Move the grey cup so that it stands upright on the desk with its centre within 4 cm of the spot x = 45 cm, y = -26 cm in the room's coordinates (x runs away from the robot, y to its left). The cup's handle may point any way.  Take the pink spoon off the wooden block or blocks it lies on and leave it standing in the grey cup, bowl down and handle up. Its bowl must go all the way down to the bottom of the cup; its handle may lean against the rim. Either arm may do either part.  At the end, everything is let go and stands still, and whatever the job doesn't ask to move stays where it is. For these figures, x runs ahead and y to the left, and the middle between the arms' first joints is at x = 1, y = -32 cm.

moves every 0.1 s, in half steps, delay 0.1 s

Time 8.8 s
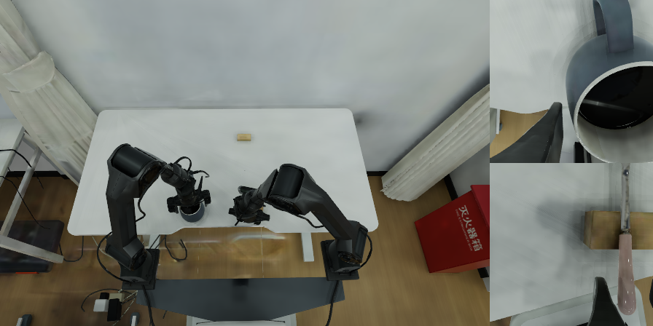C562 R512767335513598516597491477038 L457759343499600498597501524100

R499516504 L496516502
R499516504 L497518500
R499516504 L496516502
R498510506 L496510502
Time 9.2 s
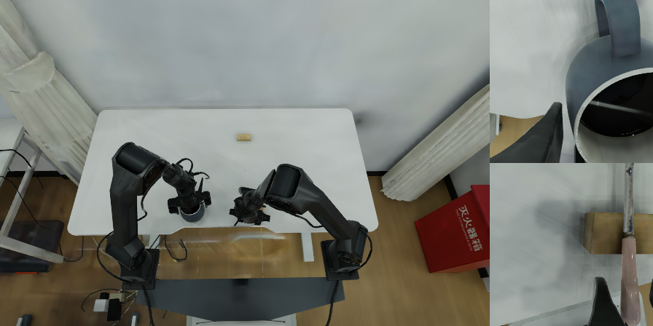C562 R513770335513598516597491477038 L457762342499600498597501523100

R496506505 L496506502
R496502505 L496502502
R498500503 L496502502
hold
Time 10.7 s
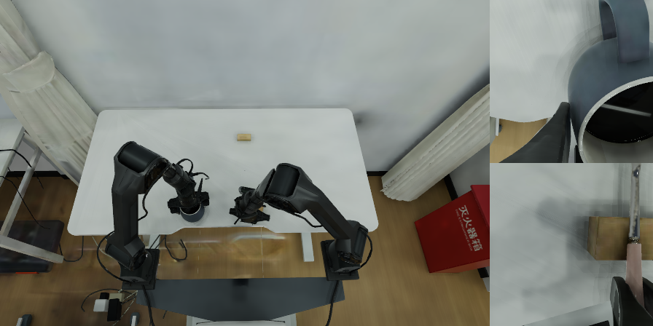C562 R512771336512598516597492477011 L456763343499600498597501524089

R501500498500502500490 L500500500500500500460
R501500498500500500490 L500498500
R501488498 L500476500
R501478498 L500454500
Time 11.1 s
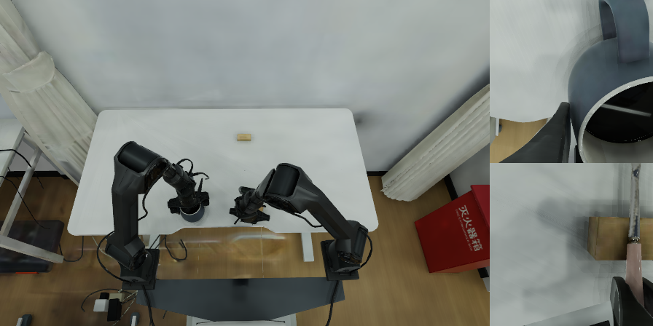C562 R512771336511598516597492477011 L456763343499600498597501524089

R501466498496502502490 L510432517
R506460499495506504490 L518418530
R508462499493506502490 L523420539
R511466498492508504490 L532440555
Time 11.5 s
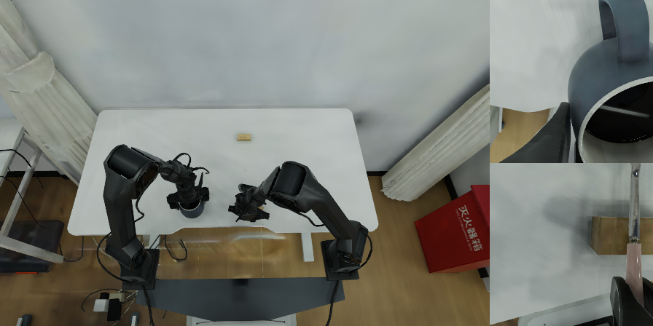C562 R511766337508599514597495475011 L457755345498600497597503524089

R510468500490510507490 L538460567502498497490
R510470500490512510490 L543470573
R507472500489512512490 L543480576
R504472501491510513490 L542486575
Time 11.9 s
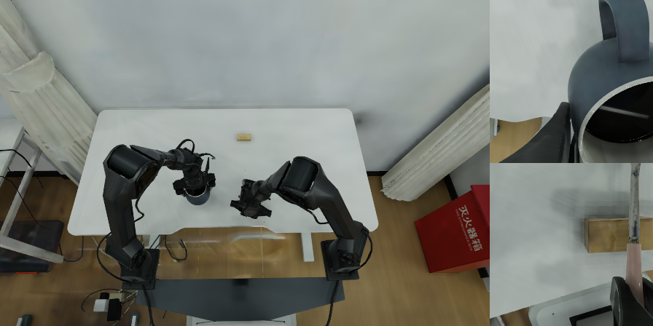C562 R512760337504600509595499469011 L464750358499600499597501525089

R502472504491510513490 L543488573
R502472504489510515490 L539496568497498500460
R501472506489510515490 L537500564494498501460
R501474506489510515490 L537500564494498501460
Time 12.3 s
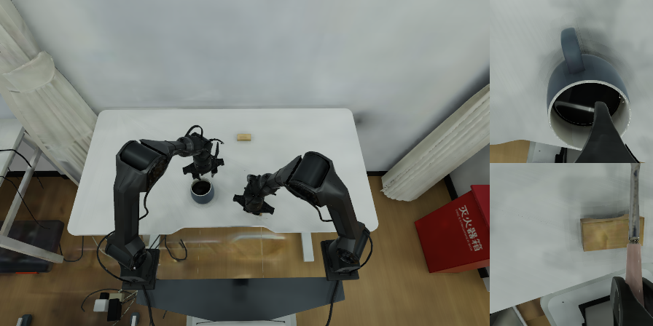C562 R513757338499600504593503464011 L470749371500600501597500526033

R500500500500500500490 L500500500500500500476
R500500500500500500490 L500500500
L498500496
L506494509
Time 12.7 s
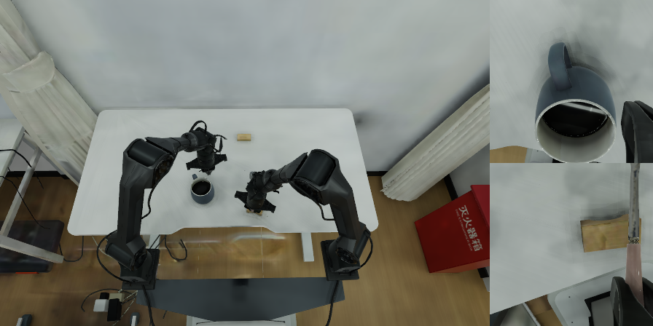C562 R513755339496600502592504461011 L472749375499600500596501526000

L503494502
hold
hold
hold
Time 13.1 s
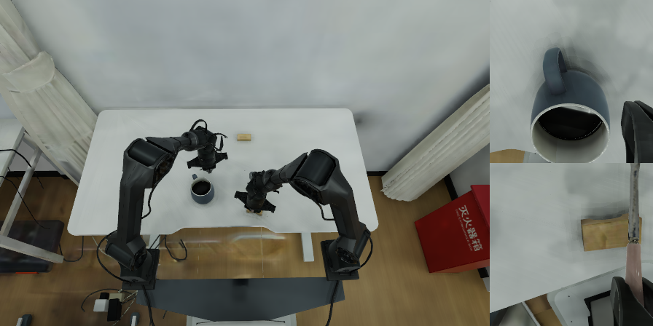C562 R513755339496600502592505461011 L473749376499600500596501526000

hold
L497492490500500500540
L495488484502500501540
L483490463504500501540
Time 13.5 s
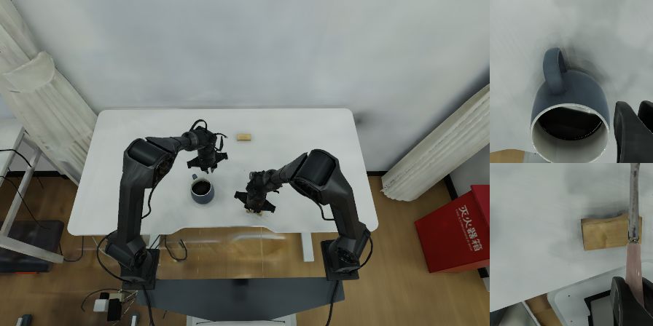C562 R513755339496600502592505461011 L473749375499600500596501526022

L474492444506498502540
L472494433509500501540
L475494432510500503538
L482494447509502501521
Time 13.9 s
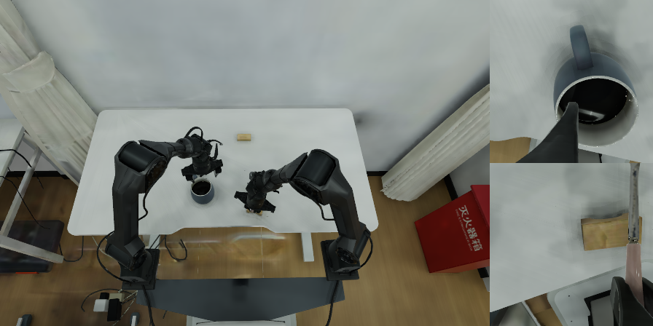C562 R513755339496600502592505461011 L468748367497600503596502528086

L488496459507502500507
L494518478
L497538490
L501536496
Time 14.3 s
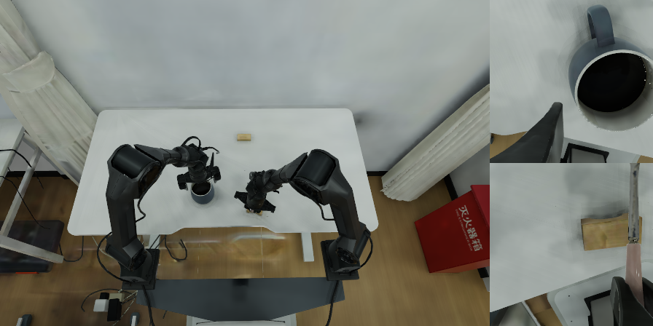C562 R513755339496600502592505461011 L466749362497600506596501527099

L499540494
L496540492
L496542492
L493538492
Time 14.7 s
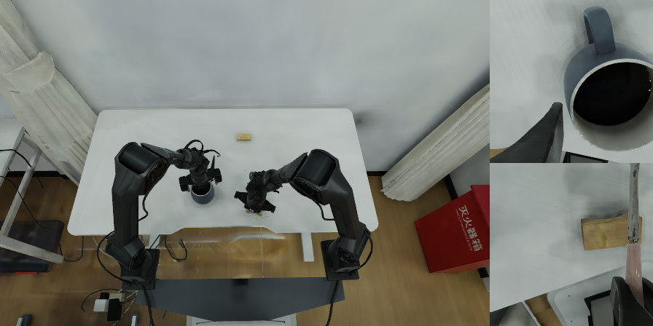C562 R513755339496600502592505461011 L466755362498600507596500527099

L493530492
L493524492
L494522491
L494522491
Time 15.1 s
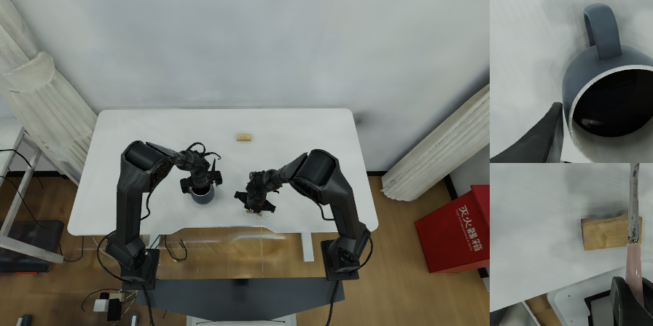C562 R513755339496600502592505461011 L466759362498600507597500526099

L493524492
L493522492
L495514494
L496508492
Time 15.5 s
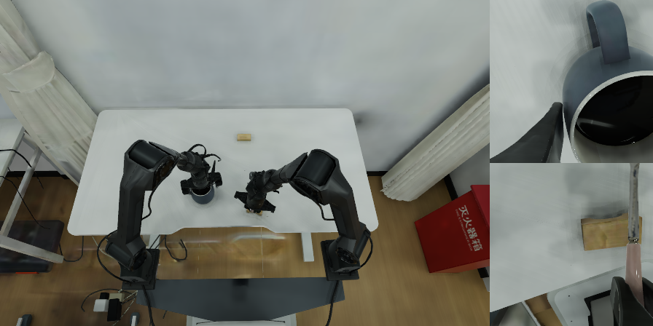C562 R513755339496600502592505461011 L466762362498600507597500526099

L496506492
L496504492
L496504492
L496504492
L495504494
L495504494
L496504492
L496504492
L496506492
L496504492
L496504492
L495504494
L495504494
L496504492
L496504492
L496504492
L496504492
L496504492
L495504494
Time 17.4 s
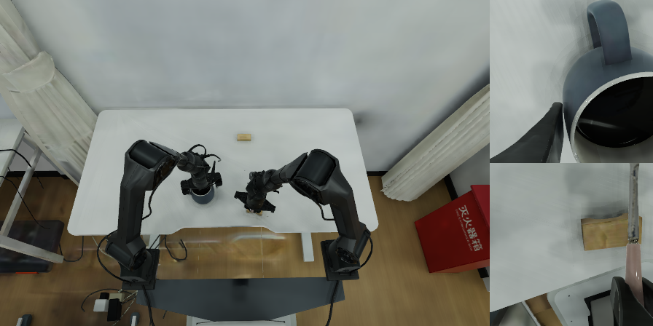C562 R513755339496600502592505461011 L466762362498600507596500526099

L496504495
hold
hold
hold
L498500499499500502460
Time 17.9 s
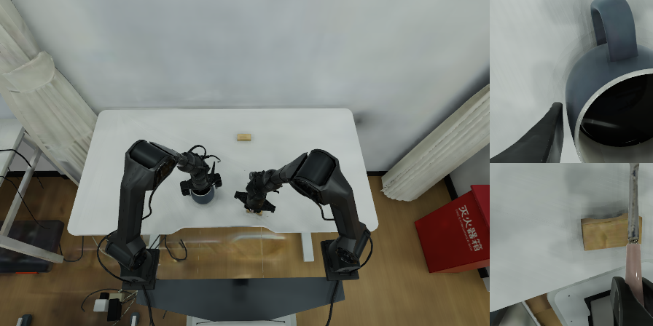C562 R513755339496600502592505461011 L466762362497600507596501526099

L498500499499500502460
L500500500500500500460
L500500500500500500460
L500500500500500500460
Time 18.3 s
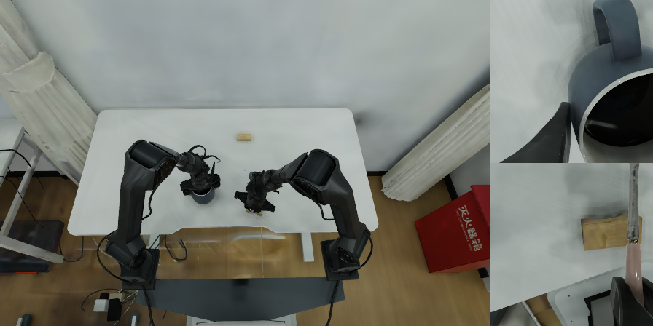C562 R513755339496600502592505461011 L465763361497600507596501526089

R500490500 L500476500
R502480501 L499454502
R504474505496504505490 L508432516
R505474506494506505490 L520412537
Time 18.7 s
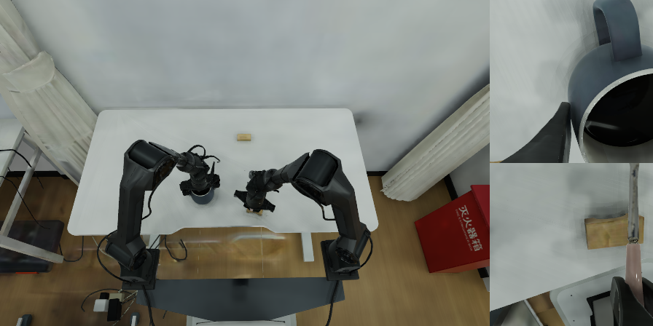C562 R512753340494600503592507461011 L465761361496600505596503526089

R509478509492508507490 L529408551
R510482510490510507490 L541424572506498495490
R511482513490510510490 L548444584506498495490
R512482511490510510490 L551458589506500495490
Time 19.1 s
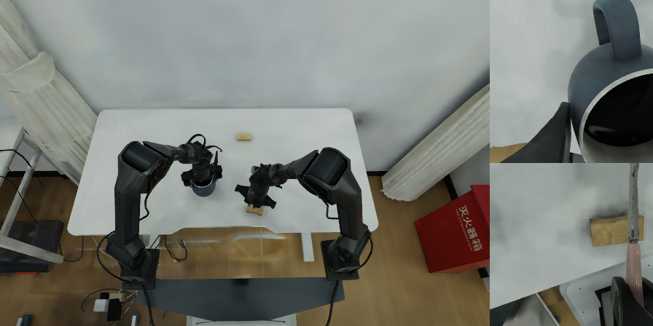C562 R512749342488599499589511455011 L469751369495600505596503527089

R511484513490510510490 L551472589
R513486512489510509490 L550476588
R513486512487510511490 L550476588
R512486514487508511490 L551474589
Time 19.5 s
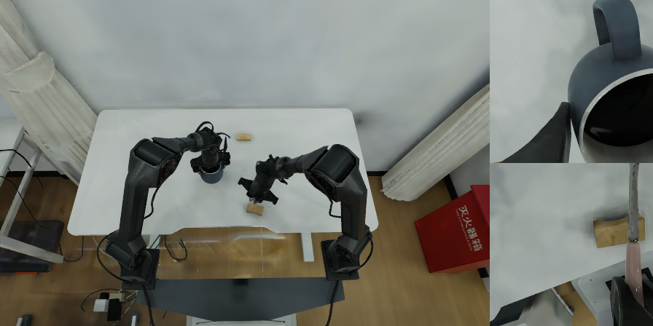C562 R513746345482598497585514450011 L475752380495600505596504527089

R508486516489508512490 L551472589
R507484518489510512490 L551472589
R506482522489510515490 L547492579505500496490
R506480526489512515490 L542514568505500496490
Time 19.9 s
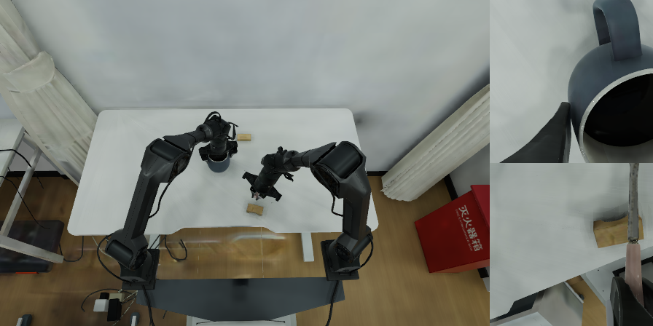C562 R515744348474596491580516443011 L482754395494600505596504528089

R502484524492510514490 L533516554504500495490
R503482527491510516490 L521510535504500495490
R503480530490512517490 L517502525505500494490
R505476534487514521490 L515492523508500493490
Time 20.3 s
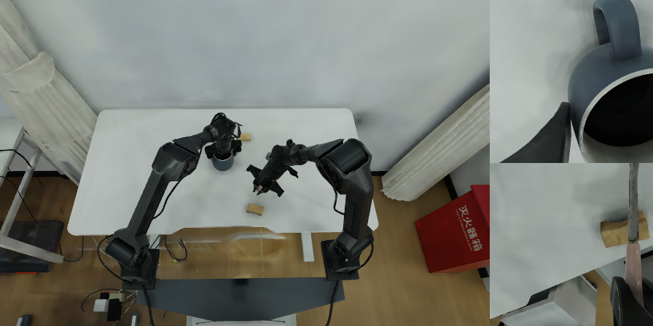C562 R516742352467594489576520437011 L484762398494600503596505528089

R505478534486514519490 L513500519506502495490
R505478534486514519490 L513498517506502495490
R506480532485514521490 L513496517506502495490
R508482530485514521490 L512496514505502496514
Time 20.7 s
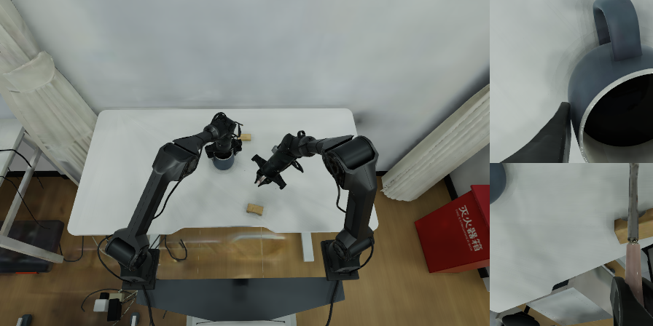C562 R518737359455588487566524429011 L485762399494600503596505528089

R508484530485514521490 L512496514505502496512
R505484531483514520490 L512496514506502495510
R505482531483514520490 L509492511504502495500
R505482531485516521490 L508466506
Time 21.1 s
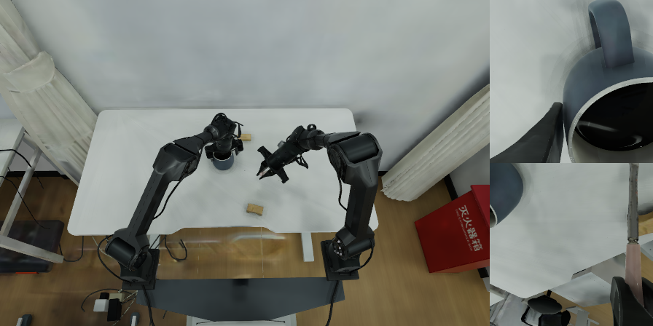C562 R519735364446583486557525422011 L485763400495600504596504528099

R506482532485516521490 L509440501
R506484526486512519490 L508414496505502496500
R505486524487510518490 L507396490506502495500
R503486520488508516490 L507392483506502495500
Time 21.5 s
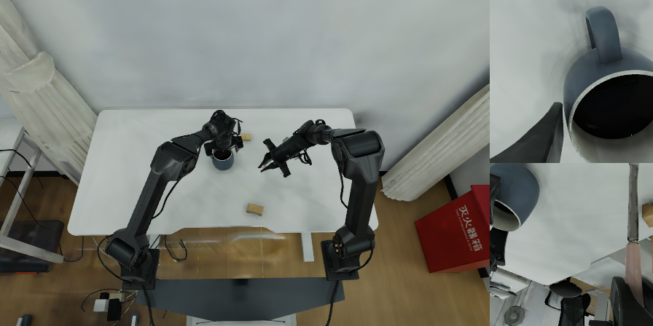C562 R520732369436576486547524415011 L485757400496600506596502528100

R501492513492506511490 L510422483505502496500
R502492514492506511490 L499438464
R503490517491508513490 L486444445505502496500
R505488521489508515490 L477440436506502495500
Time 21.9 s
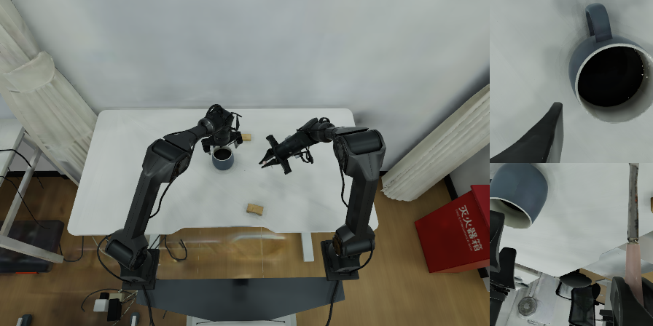C562 R521730372431572487542524412011 L484745396497600507596501528100

R502490514492506511490 L488450462509502494500
R502490514492506511490 L487460461509502494500
R501490516491508513490 L478470449509502494500
R503488520489510515490 L468474435509502494500
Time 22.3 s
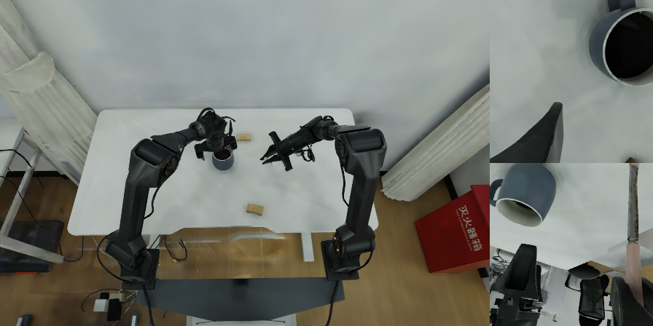C562 R522728375427567488537523410011 L479740387498600509596499528100

R501490516489508512490 L480478453508500496500
R501490516489508512490 L481476454509502494500
R503490517488508513490 L477474446509502494500
R503488520488510516490 L468474435509502494500
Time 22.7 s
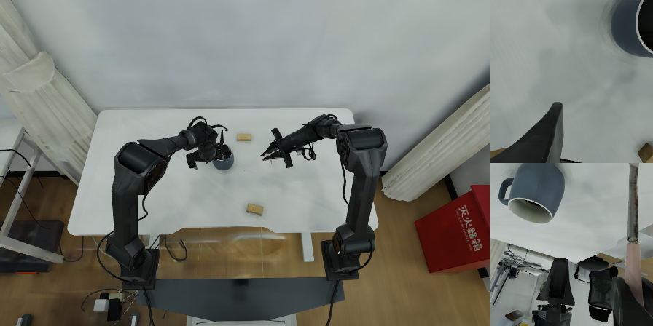C562 R522727378423563489531522408011 L473738377499599512596497528100

R504490515491508513490 L478478452509502494500
R502490514492506511490 L479478455509502494500
R501490513492506511491 L480478456509502494500
R502490511490506510490 L480480453508502496500
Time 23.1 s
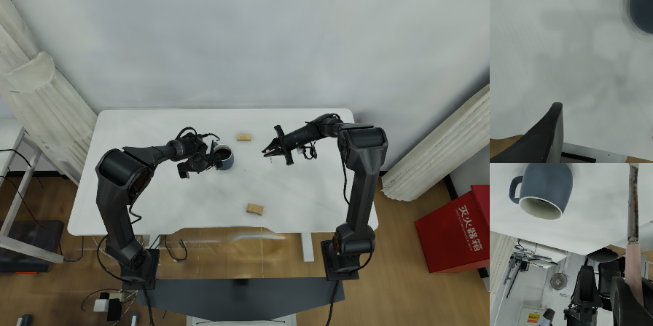C562 R523725381419559490526520406011 L467736367501599514596495528100

R502492511491506509490 L482482460508502496500
R501494508492504507490 L488482469508502496500
R501494508494502508490 L490484476506502495500
R501494508495502506490 L494484481505502496500
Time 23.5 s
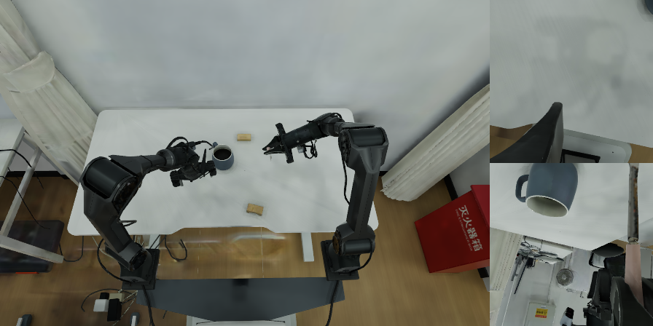C562 R523724382418556491523519405011 L463734360502599517596494528100

R502494507494502505490 L497486483505502496500
R501496506494500505490 L498488486
R501496506494500505490 L499488487
R502496504495500504490 L499488487
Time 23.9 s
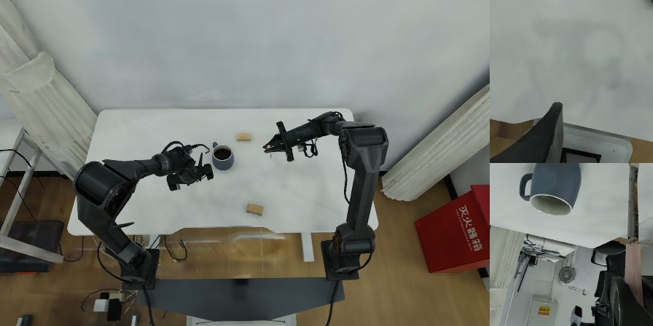C562 R523724384417555492522519404011 L461734357502598517596493528100

R502496504 L499488487
L502488494
L504490498
L506490502
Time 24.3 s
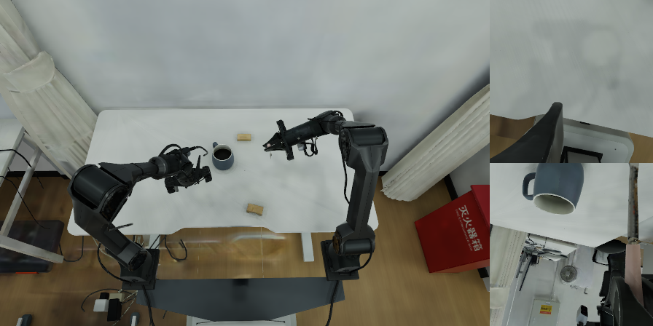C562 R523723385417555492521518404011 L460733355502598518596492528100

L506490502
L506490502
L506490502
L506490502
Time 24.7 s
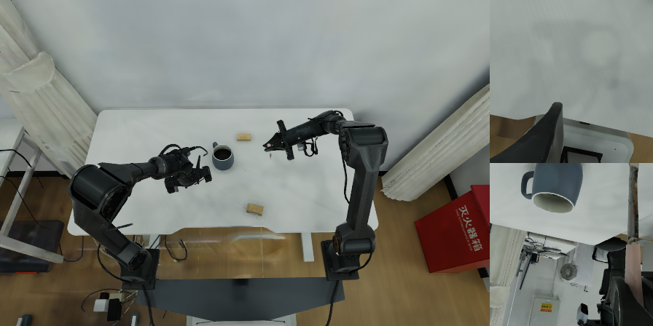C562 R524723385416553491521517404011 L460733355503598518596492528100

L506492502
L504496501
hold
hold
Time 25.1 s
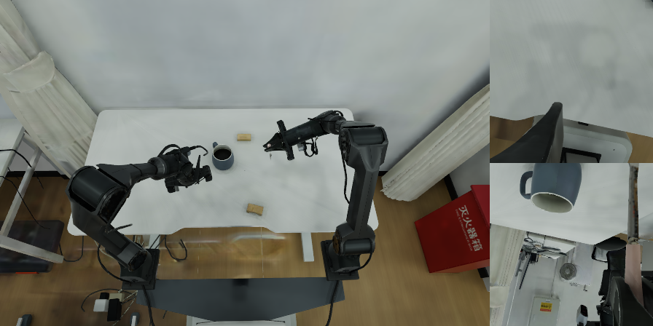C562 R524723384416553491521517404011 L461732355504598519596491528100

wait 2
R478498503
R458496507
R433494510
R416492513
R414492516
